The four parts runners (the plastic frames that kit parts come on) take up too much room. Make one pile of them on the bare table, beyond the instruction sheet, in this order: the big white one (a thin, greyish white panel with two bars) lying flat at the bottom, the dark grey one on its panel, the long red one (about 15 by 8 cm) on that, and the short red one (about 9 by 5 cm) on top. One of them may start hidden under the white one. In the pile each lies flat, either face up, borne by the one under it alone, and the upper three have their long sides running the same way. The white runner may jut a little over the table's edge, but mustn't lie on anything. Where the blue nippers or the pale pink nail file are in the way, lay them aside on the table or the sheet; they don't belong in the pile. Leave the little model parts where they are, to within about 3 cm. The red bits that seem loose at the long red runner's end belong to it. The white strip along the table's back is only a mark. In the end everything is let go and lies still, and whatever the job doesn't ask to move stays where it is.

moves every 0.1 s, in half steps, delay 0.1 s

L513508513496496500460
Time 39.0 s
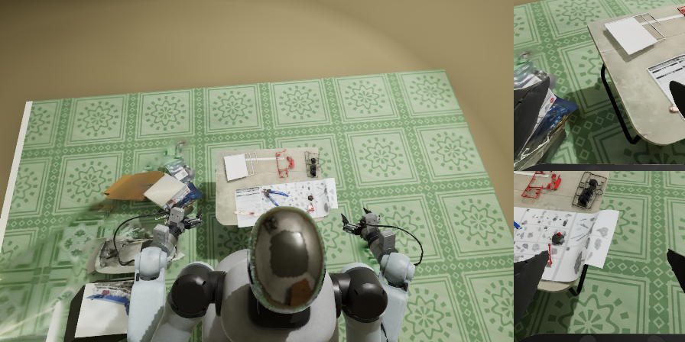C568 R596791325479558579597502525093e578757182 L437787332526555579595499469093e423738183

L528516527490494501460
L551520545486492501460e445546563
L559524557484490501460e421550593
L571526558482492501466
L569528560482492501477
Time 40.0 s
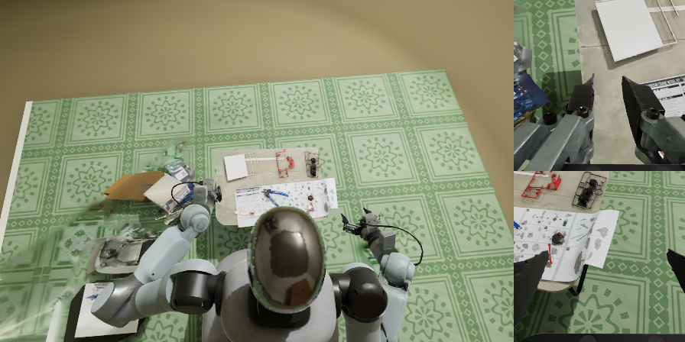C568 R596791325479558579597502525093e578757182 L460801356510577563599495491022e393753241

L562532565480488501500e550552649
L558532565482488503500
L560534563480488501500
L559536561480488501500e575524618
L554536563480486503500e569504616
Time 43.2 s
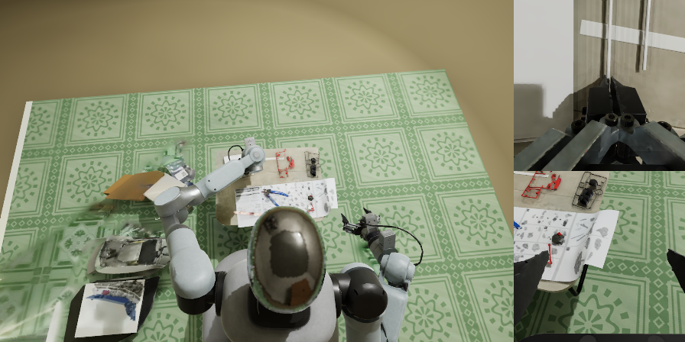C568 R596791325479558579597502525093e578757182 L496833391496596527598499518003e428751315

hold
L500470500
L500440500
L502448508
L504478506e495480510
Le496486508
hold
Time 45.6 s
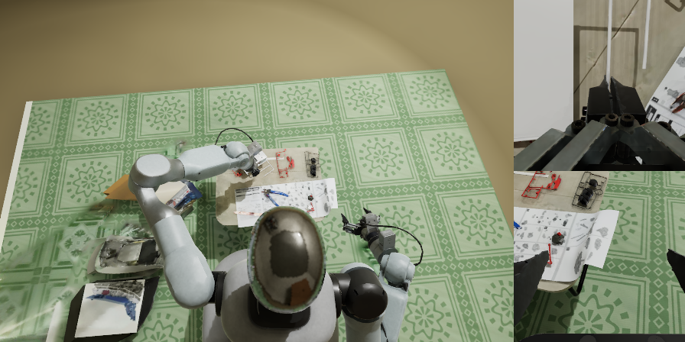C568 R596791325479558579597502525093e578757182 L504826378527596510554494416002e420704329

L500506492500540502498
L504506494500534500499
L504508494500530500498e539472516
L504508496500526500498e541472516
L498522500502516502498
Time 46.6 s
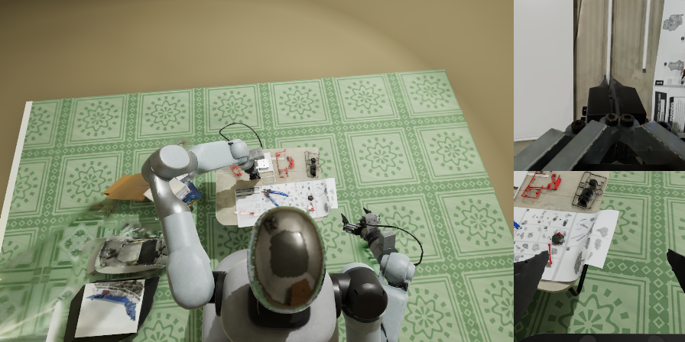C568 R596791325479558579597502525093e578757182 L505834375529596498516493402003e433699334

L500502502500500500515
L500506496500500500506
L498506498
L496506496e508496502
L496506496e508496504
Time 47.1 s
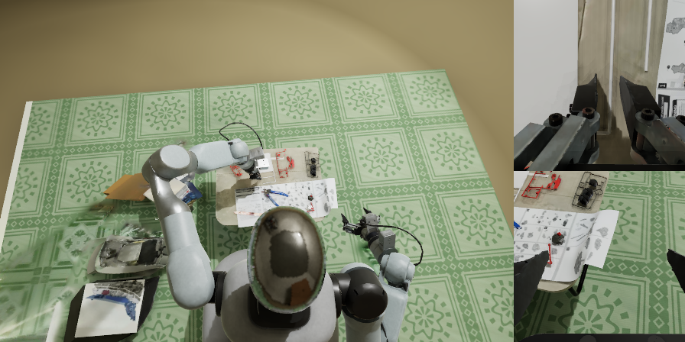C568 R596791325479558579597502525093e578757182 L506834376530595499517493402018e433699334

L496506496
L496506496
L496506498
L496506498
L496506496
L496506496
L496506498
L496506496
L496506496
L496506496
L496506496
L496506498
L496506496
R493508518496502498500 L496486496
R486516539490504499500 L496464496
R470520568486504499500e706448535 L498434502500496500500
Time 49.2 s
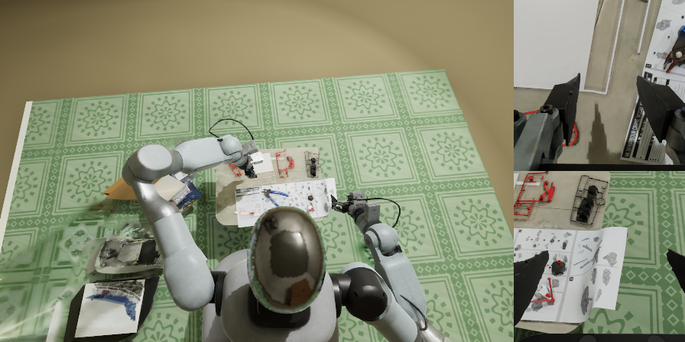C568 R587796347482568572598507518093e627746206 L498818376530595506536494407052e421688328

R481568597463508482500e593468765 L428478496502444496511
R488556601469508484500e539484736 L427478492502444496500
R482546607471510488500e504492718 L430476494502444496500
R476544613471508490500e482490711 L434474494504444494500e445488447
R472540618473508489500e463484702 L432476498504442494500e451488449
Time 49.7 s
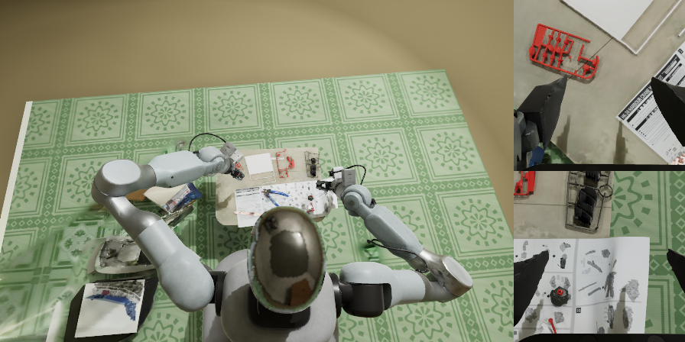C568 R578810366491585552599505510093e644742257 L479813376525594523577494437068e404686315

R474536618475508489500e450476685 L428478494502444496500
R480528601481508491500 L428478496504444496500
R485528583484508493500 L430476498504442496500
R487524559486506495500e459466588 L432478498504442496500
R496516544492504496500e471464564 L432476502504444496500e461524450
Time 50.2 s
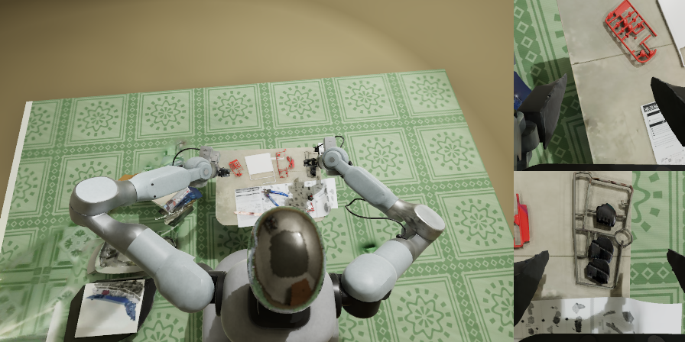C568 R570819389498594535600501504093e633738294 L459808375513593536599492485068e392686302

R503508524 L440478501504452496500e467526454
R504502508 L450480501504458496500
L466486500502470496500
Re505462516 L476490501502480498500
Re505462516 L488492505502490500500
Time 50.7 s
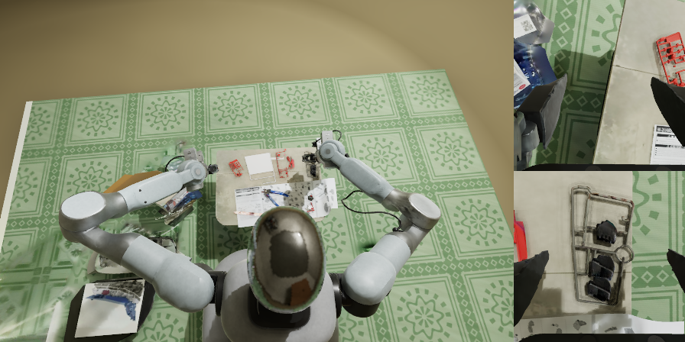C568 R570820393499595533600500502093e630734301 L446805374501592540597489522068e386690293

R506498504 L498494504
L502494506
L502494506
L500494506
L500496504
L500496504
L500496504
L500496504
L500496504
L500496504
hold
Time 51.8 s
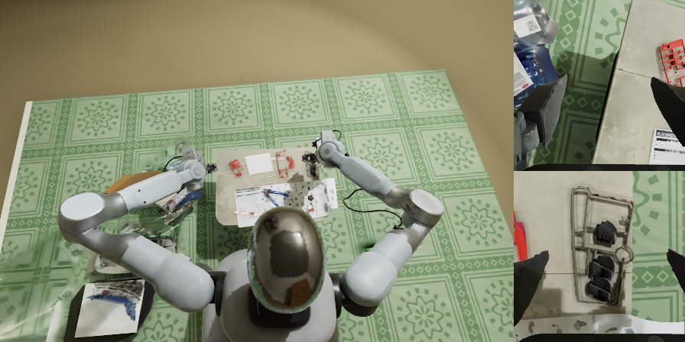C568 R570820393500594533600500502093e631729303 L445804375500591540596489525068e386690293

hold
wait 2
R494528504500498498500
R489558511500496498500
R488566507
R498556500e485494519
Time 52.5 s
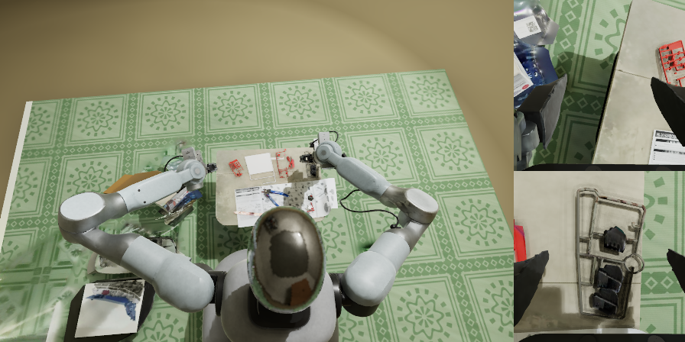C568 R568824395499594533600499504093e629731304 L445804375500591541596489525068e386690293

R502546502e489484519
R508528500
R506510500500498498491
R502500502500498500491
R502500502500500500482
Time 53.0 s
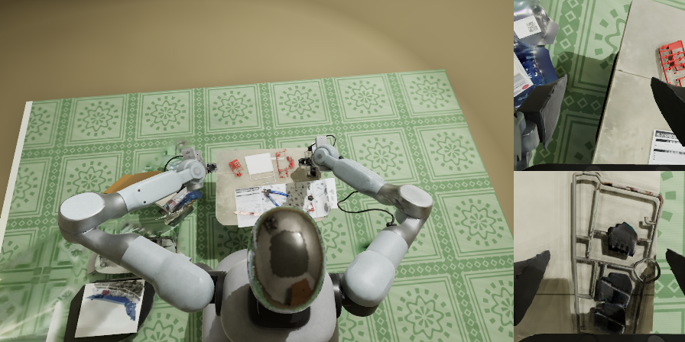C568 R567834395499595533600499504089e626731307 L445804375500591541596489525068e386690293

R504500502500500500482
R504500500500500500482
R504500500500500500482
R504500500500500498482
R502500500500500498482
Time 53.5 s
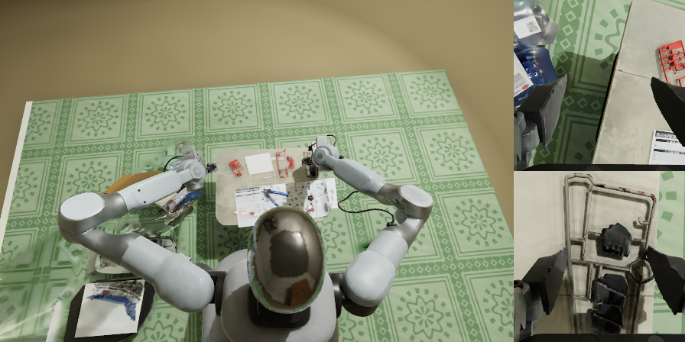C568 R568834395499595532600500504062e626731307 L445804375500591541596489525068e386690293

R502500500500500500482
R502500500500500500491
R502500500500500500491
R502466500500500500491
R502430500
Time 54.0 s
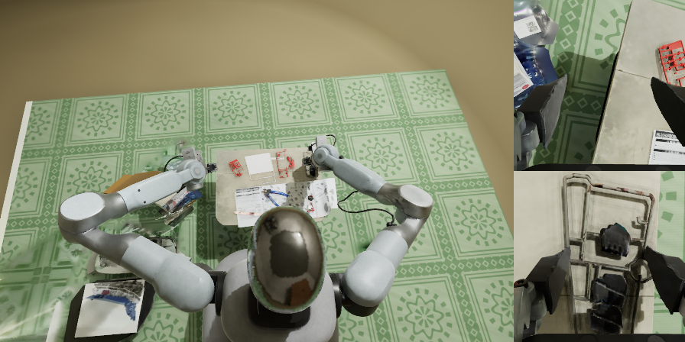C568 R568833395499595532600500504061e626730307 L445804375500591541596489525068e386690293

R500440506e512462505
R498476504e504474506
R502502496
R502502498
hold
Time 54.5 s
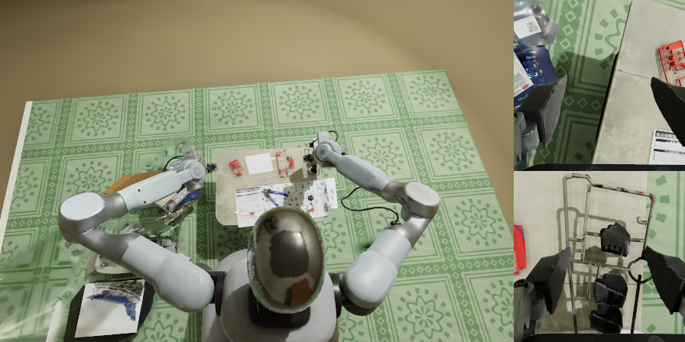C568 R568825395499595532600500504061e628725308 L445804375500591541596489525068e386690293

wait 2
R478500501
R456500502500498498490
R414500505500494500490
R390498508e437502554
R370498509500494500490e421504558
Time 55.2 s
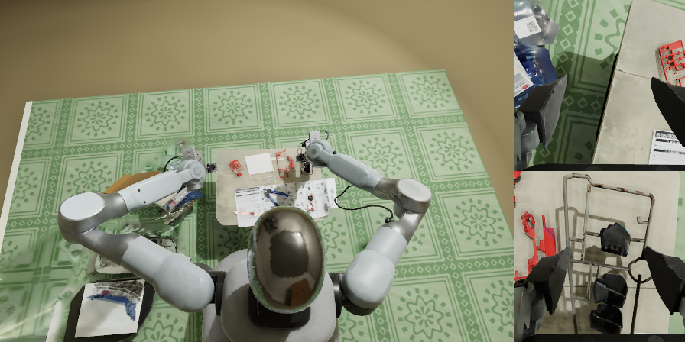C568 R556825396498595532600500506061e621727313 L445804375500591541596489525068e386690293

R370498511500492498490
R368502509500494500490
R370500511500496500490
R372500509500496500490
R378502509500496500490
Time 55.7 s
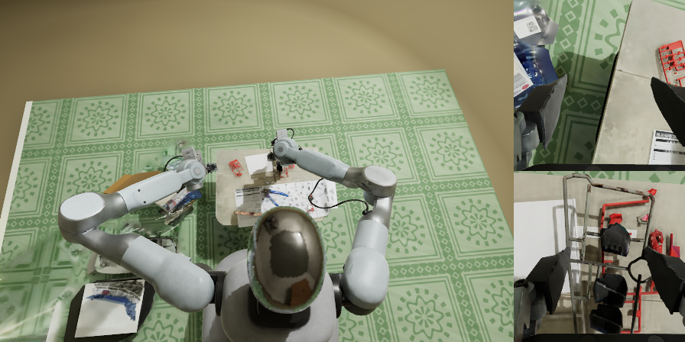C568 R523825398497595532599499511061e600729325 L445804375500591541596489525068e386690293

R402506507500496500490
R420510506
R458526506
R480538503
R502542500
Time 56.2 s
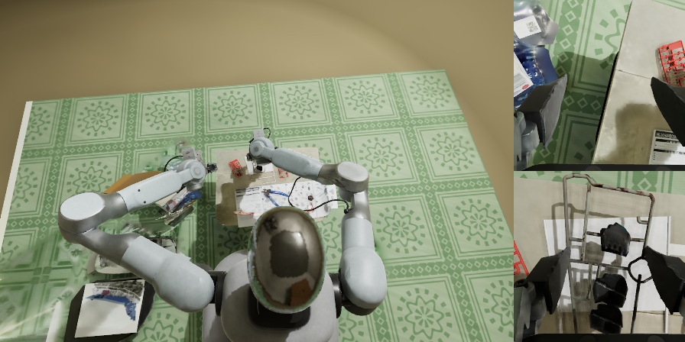C568 R502827400495594532599500514061e581732330 L445804375500591541596489525068e386690293

R502536498e488502501
R502520498500498500519e492494502
R504506502500498498519
R502498504500500498516
R502500500500500500506
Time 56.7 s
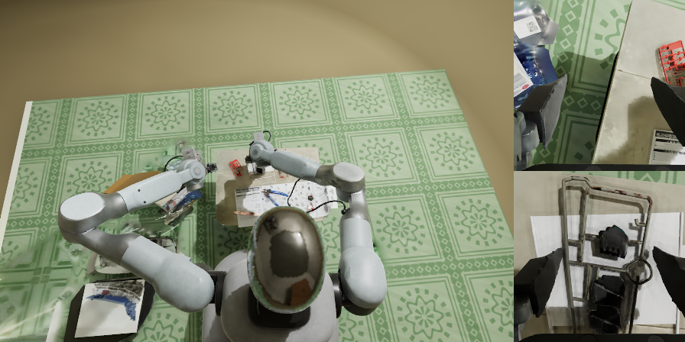C568 R502833400496595532599500514075e579733330 L445804375500591541596489525068e386690293

hold
hold
hold
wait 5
R500480500
R500460500
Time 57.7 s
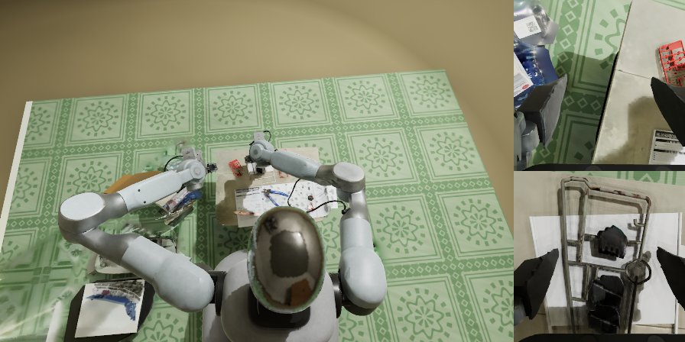C568 R503833400496595532599500514079e580732330 L445804375500591541596489525068e386690293

R502444502
R506442500
R537458488498498500514
R565474478496498498514
R599488471496498498511
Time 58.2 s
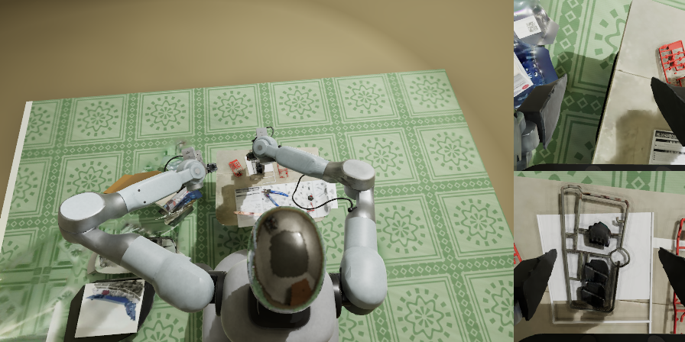C568 R508822398496595531599500514085e588728330 L445804375500591541596489525068e386690293

R606490462496496500500
R600494464496496498500
R580494470496498498500
R551494479e545468485
R539496486e532466492
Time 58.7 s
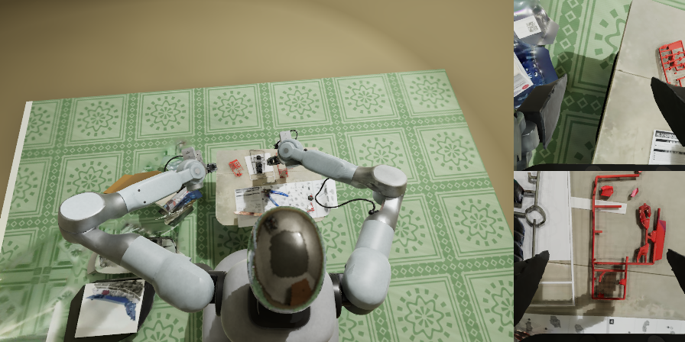C568 R531821391496596528599499516092e608724324 L445804375500591541596489525068e386690293

R518496493
R506498498
hold
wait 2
R500528504
R501558510498502500500
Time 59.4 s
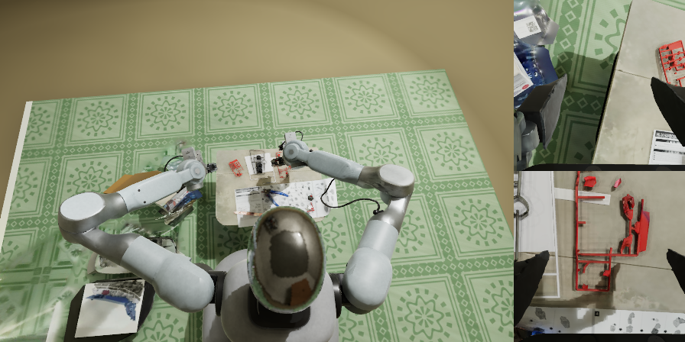C568 R534821390496596528599499516092e611721323 L445804375500591541596489525068e386690293

R506564506
R506552504
R504544504e486504507
R502530498e488492509
R504510500500500498491
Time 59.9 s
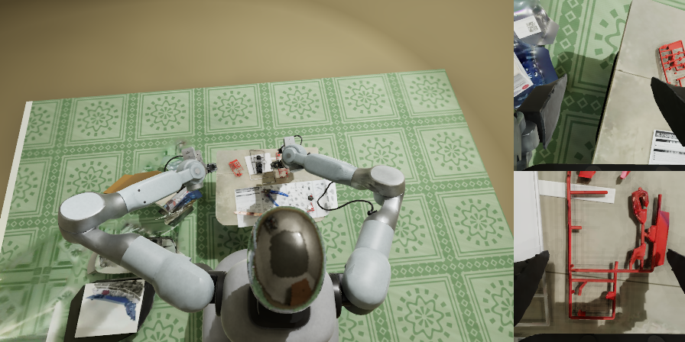C568 R534834391496596527599500515092e607725324 L445804375500591541596489525068e386690293

R502498506502500500491
R500500502500500500482
R502500502500500500482
R502500500500502500482
R502500500500500500482
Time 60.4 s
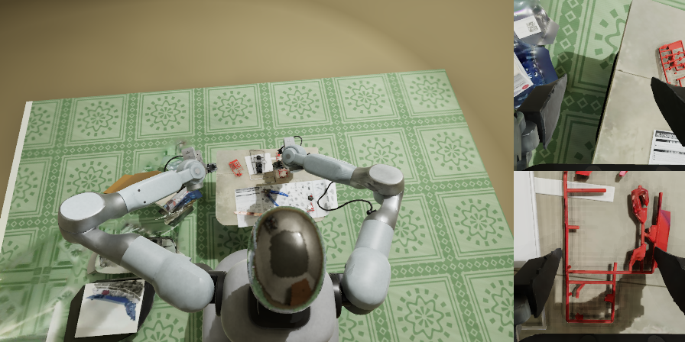C568 R535834391496596527599500515072e607724324 L445804375500591541596489525068e386690293

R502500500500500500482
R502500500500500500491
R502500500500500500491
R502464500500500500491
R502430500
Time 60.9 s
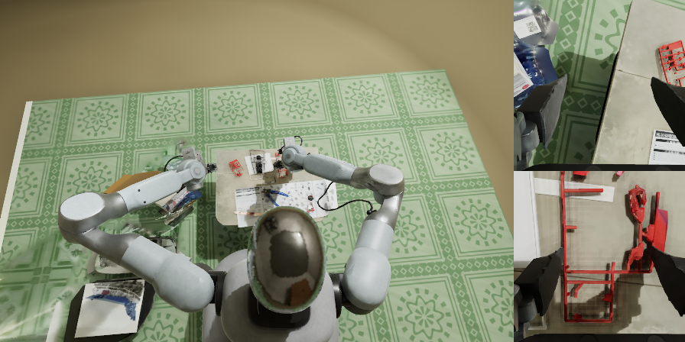C568 R535834390496596527599500515070e607723324 L445804375500591541596489525068e386690293

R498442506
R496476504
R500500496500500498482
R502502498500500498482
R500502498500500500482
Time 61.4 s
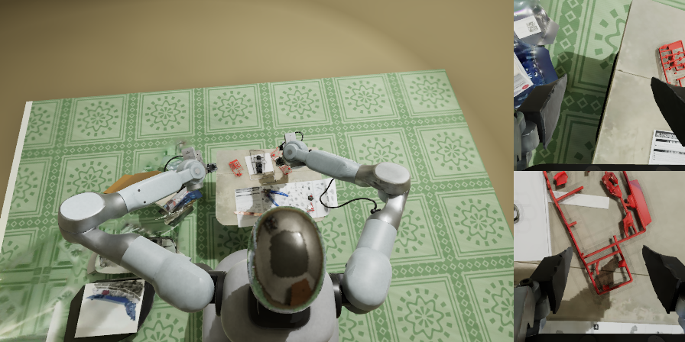C568 R535825391497596527599499515054e609719324 L445804375500591541596489525068e386690293

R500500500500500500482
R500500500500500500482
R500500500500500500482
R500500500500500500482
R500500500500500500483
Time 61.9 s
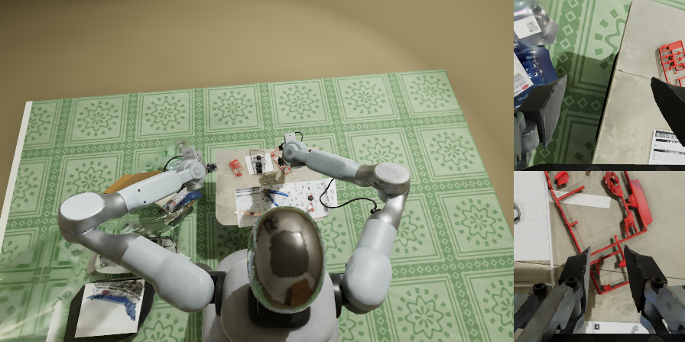C568 R535825391497596527599499515025e609719324 L445804375500591541596489525068e386690293

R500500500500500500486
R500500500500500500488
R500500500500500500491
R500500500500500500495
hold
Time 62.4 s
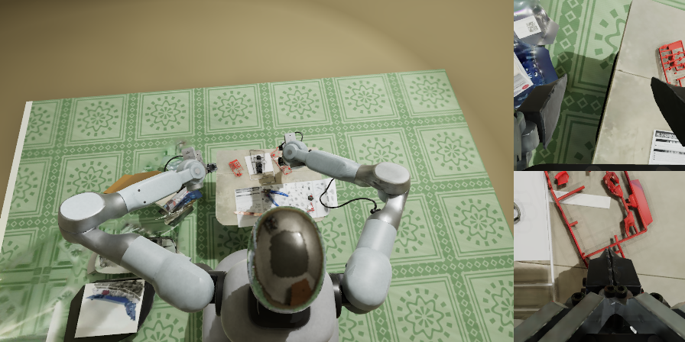C568 R535825391497596527599499515000e609719324 L445804375500591541596489525068e386690293

hold
R500502504500490500540
R499504510500480500540
R503506514500478498540
R505504516500478498540e491464513
R501504514500478500540e487456515
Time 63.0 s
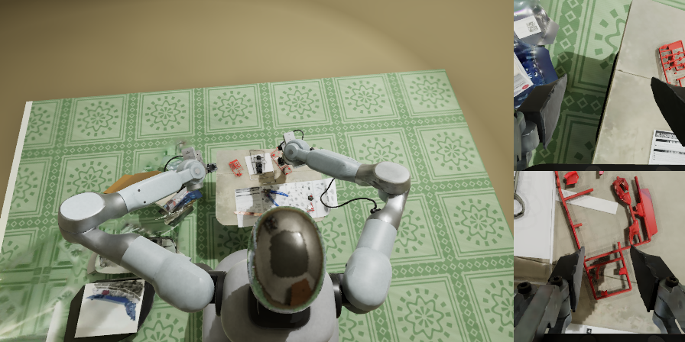C568 R533826392492596526596500528043e609718325 L445804375500591541596489525068e386690293

R507502518502476498540
R507504516500476498530
R503506514500478498517
R503508516500478498507e477462515
R503514514500478500500e471458520
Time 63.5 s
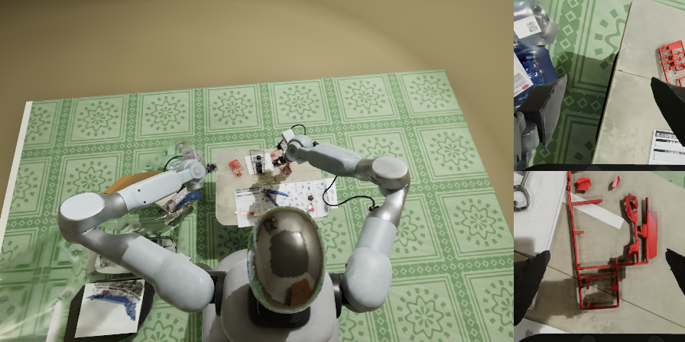C568 R533828395487596524588500548091e606712327 L445804375500591541596489525068e386690293

R511516515502488498500
R510520507
R502520500e477484511
R500518498e473476514
R508510504
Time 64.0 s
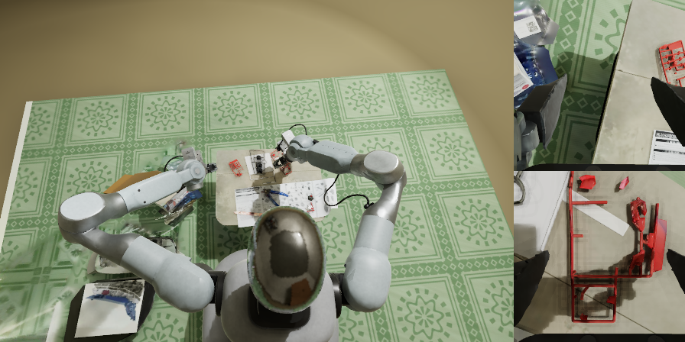C568 R532832396484596523584501554092e601707330 L445804375500591541596489525068e386690293

R506508506
R502510504e480486507
R500514500e474482509
R504508502
R506502504502500498490
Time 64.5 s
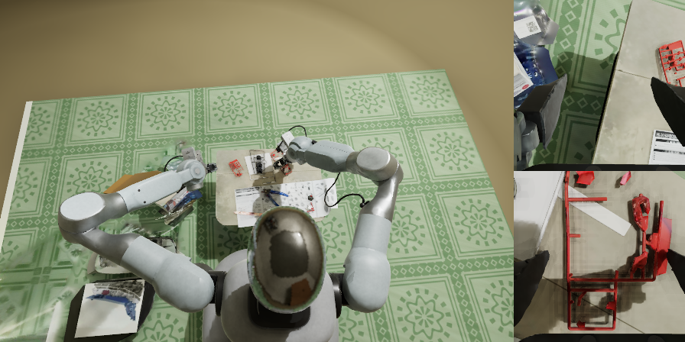C568 R533835396485596523584500554092e596704332 L445804375500591541596489525068e386690293

R502498504502500500490
R500498502500500500481
R502500502500500500481
R502500502500500498481
R502500500500500500481
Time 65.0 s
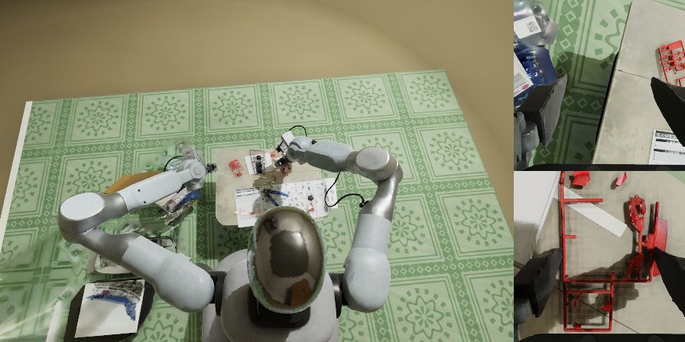C568 R533835397485596523584500554072e596703332 L445804375500591541596489525068e386690293

R502502498500500500481
R502502498500500500490
R502502498500500498490
R502502498500500498490
hold
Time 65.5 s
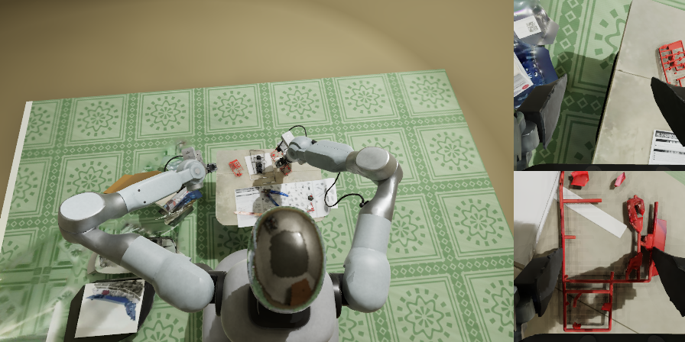C568 R533834397485596524584499554071e596703332 L445804375500591541596489525068e386690293

hold
hold
R502484498
R502466498
R500454504
R498450506
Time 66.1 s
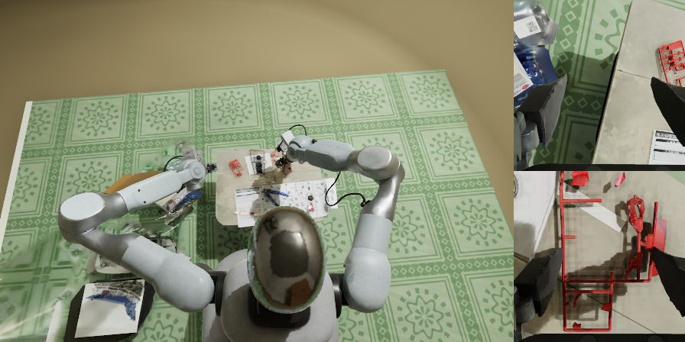C568 R534831396486596523584499554071e597701332 L445804375500591541596489525068e386690293

R496468504e494464500
R496486504e490476503
hold
hold
R498498502
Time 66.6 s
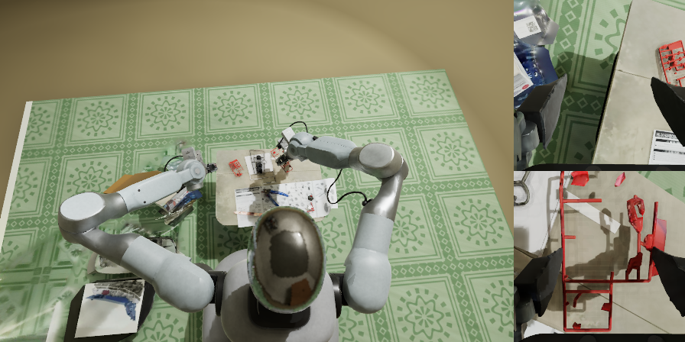C568 R534826396486596523584499554071e596696332 L445804375500591541596489525068e386690293

R498498502
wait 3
R482496499500506500490
R464496496500514500490
R423492490500524502490
R401494483500534502490
R393494482500534502490
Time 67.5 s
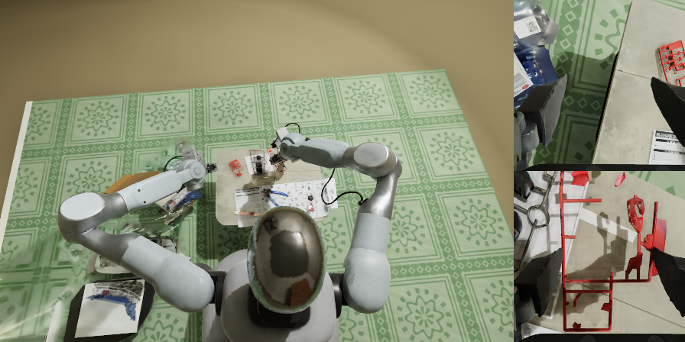C568 R528825397489596525590499544071e593697333 L445804375500591541596489525068e386690293

R399494484500532502490
R421500490500526500490e460560506
R436506494500520500490e474574501
R464524494498514502490
R480532495498506502490
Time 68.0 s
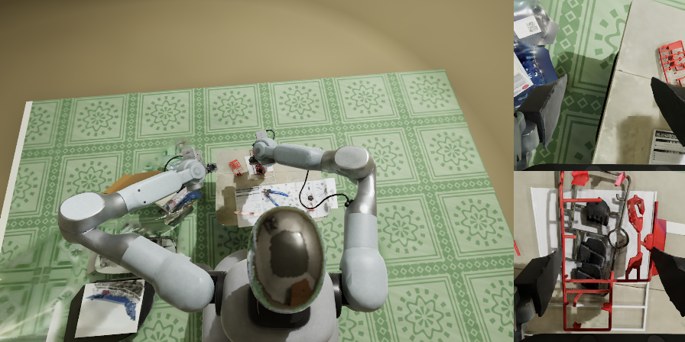C568 R507824394496596528598498519071e580707335 L445804375500591541596489525068e386690293

R498534500e504552494
R500530500e510552491
R498518494498502502518
R500506498500500500518
R500500502500500500515
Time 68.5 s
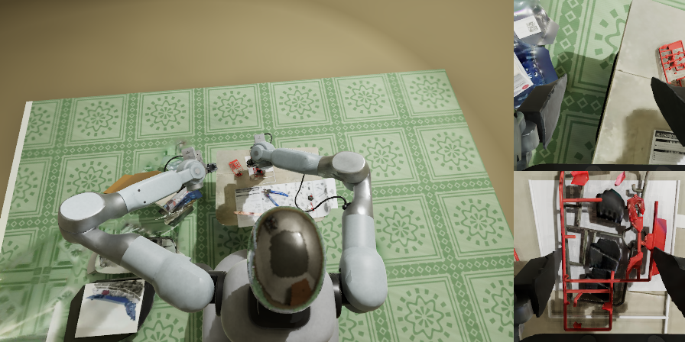C568 R504831393496596527599499517078e579717334 L445804375500591541596489525068e386690293

R500500500500500500506
hold
hold
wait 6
R500480500
R500460500
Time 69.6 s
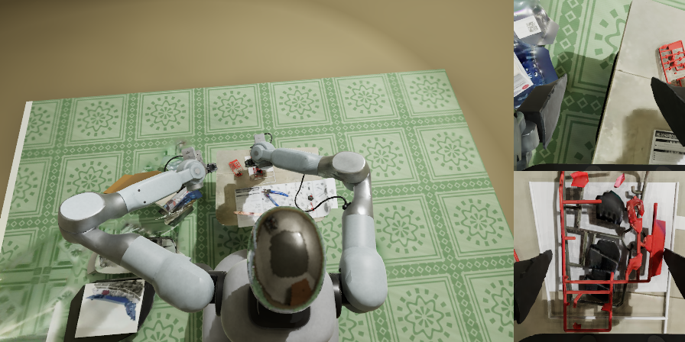C568 R504830393496596527599499517088e580717334 L445804375500591541596489525068e386690294

R500434502 L516510505498496500500
R502422500e536486496 L533518510494492500500
R523434489504496502500e561494489 L563530523490486503500
R541456474504494506500 L582540534490480505500
R576472454506492504500 L596546537488480505500e586562605
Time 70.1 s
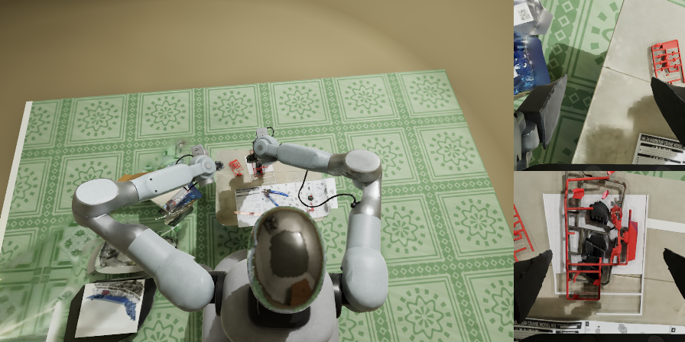C568 R508816392495596529598499518088e590713332 L454808378496593536594492533068e394691305

R593472449510490503500 L592550535488478505500e583586586
R605478436510488503500 L582544534490478503500
R604478432510488503500e634494420 L570534528490482503500
R606478432510488505500e631498407 L541522524494488502500e541558526
R604480430510488505500 L527516519498492500500e520564507
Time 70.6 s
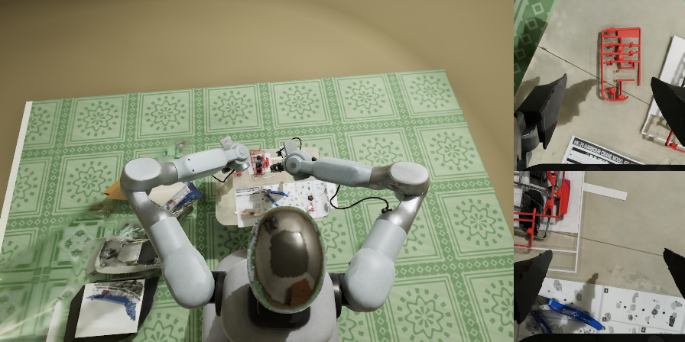C568 R534810380490592538596499526088e620708318 L475818385487596525588499548068e414704325

R606480430510490503500 L512512505498494498500
R606478430510490503500 L506502502
R606476432510488505500 Le494528492
R609478434508490506500 Le493534490
R607480436508492504500 L502502498
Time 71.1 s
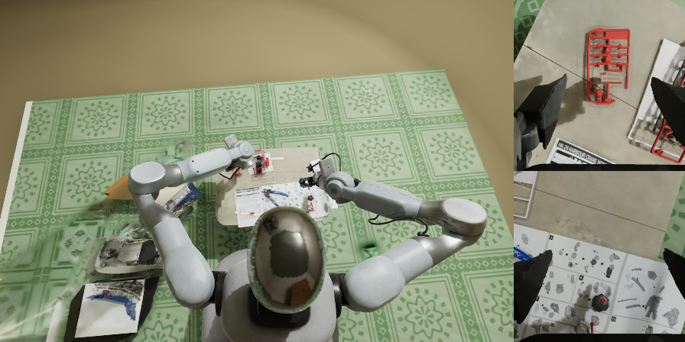C568 R561804365482587546593500536088e646704286 L477820386487596524586499551068e416713325

R605480440508492504500e545492327
R585484447508492504500e526496348
R574486458506496504500 Le498522494
R548490469504496504500 Le496524492
R539494480
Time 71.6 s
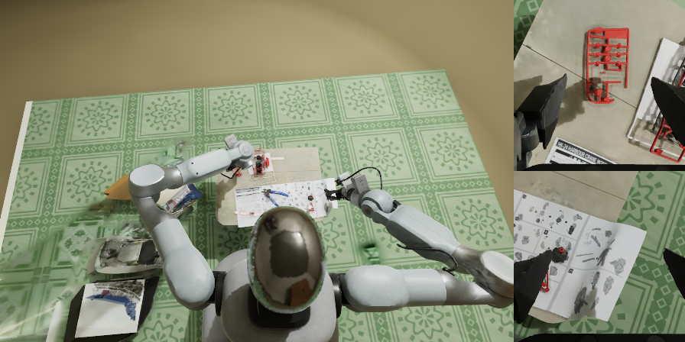C568 R583799353477583551590499543088e655702251 L478820386487596524586499551068e415717324

R518498491
R506500496
hold
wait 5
L496530506
L493560512
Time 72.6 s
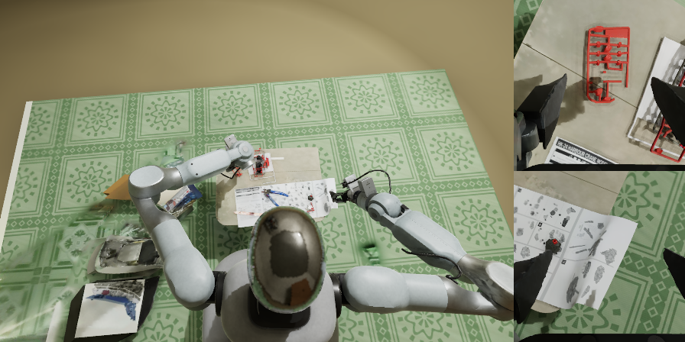C568 R587799351476582552590499543088e655701244 L477820387487596524586499551068e415719323

L490562509498502502500
L494548504e510540493
L500540506e508542492
L504530498
L504510500500500498491
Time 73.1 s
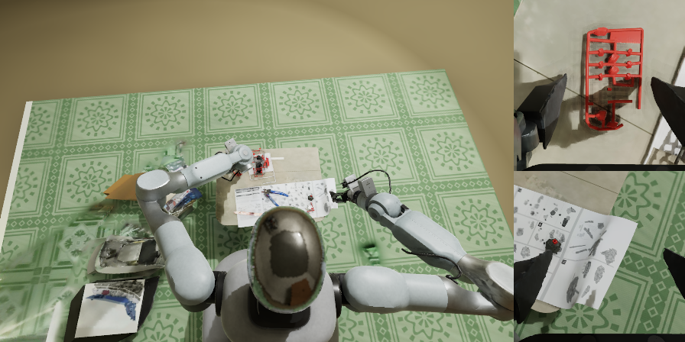C568 R587799351476582552590499543088e655701244 L476833388486596523586500550068e417727323

L504498504502500498491
L504498500500500500482
L504500500500500500482
L504500500500500500482
L502500500500500500482
